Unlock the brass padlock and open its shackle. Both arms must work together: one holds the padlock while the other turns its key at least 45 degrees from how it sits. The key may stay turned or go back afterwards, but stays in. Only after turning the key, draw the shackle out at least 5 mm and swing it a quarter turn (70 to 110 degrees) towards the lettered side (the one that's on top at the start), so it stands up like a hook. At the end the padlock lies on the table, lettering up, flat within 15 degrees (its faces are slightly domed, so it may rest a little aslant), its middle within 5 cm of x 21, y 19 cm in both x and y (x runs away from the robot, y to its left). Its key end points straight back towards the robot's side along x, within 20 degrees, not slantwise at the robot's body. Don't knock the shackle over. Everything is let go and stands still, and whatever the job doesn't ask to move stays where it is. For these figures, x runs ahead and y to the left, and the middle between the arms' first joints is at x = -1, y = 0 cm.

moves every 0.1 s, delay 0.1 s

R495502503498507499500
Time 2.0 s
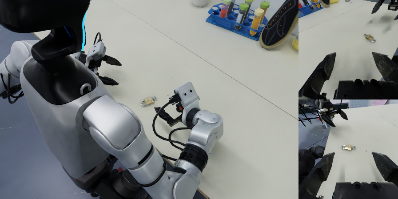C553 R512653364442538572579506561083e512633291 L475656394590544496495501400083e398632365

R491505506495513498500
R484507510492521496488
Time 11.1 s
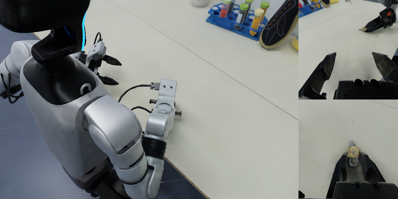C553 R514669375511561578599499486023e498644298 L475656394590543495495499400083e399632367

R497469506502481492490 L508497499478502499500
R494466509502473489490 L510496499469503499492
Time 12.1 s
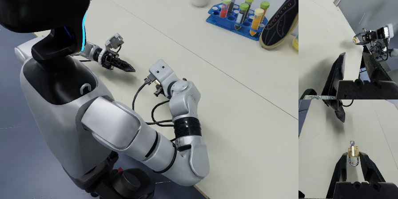C553 R507652382461560570567466566023e522627303 L488650394589506455481415451034e418637384

R496486510510472489490 L518493495471503498493
R498488509509477492490 L516494493481502498494
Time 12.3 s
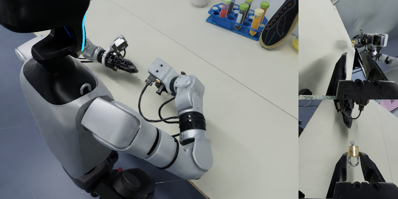C553 R506651383453560565552459575023e523626306 L491649393588497453480408467027e422638386

R499489508508482494490 L514495494488502499500
R501490506506491497490 L509496497495501499500
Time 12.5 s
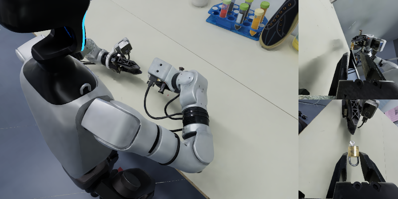C553 R505650384447560561541456580023e524625309 L494649392588493453479405476025e425638386

R502490504505496498490 L505496499
R503490504504499499490 L502496499
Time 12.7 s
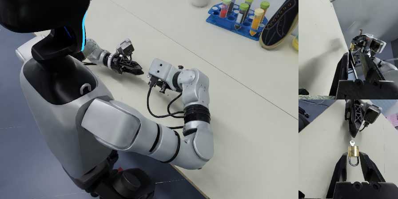C553 R505650384446559559538455580023e524625310 L494649391588492453479405477025e426639386

R504490504504500499490 L502496500
R504490504504500499490 L501496500
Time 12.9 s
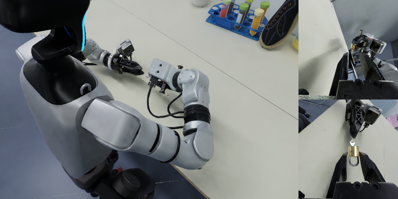C553 R505650384446559559538455581023e524625310 L494649391588492453479405477025e426639386

R504490505504500499490 L501496500
R504491504503501499490 L501496500
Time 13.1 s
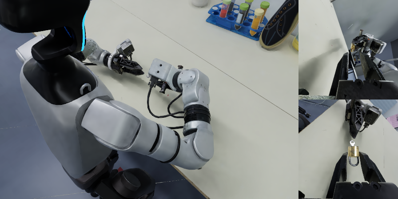C553 R505649385446559560537453580023e524625310 L495649391588492453479405477025e426639386

R503494503 L501497500
R502497501 L501498500
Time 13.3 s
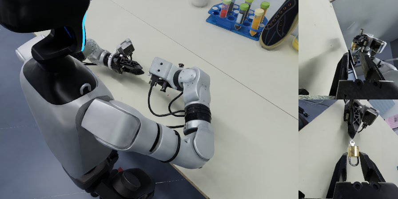C553 R506649385446558561538452579023e524625310 L495648391588491453478405477025e426639386

R501498501
hold
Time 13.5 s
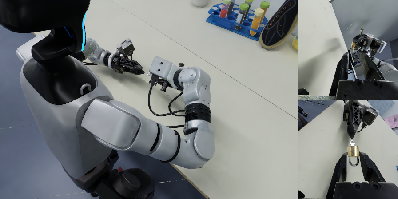C553 R506648385446558561538452579023e524625310 L495648391588491453478405477025e426639386

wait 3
L506499496
L510499493
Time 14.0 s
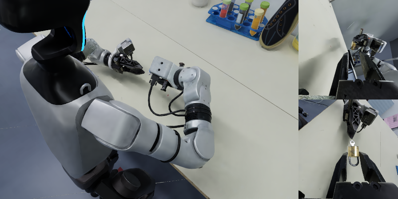C553 R506648385447558561538452579023e524625310 L495648391588491453478405478025e426639386

L511498494500501499500
L509498496500501499492
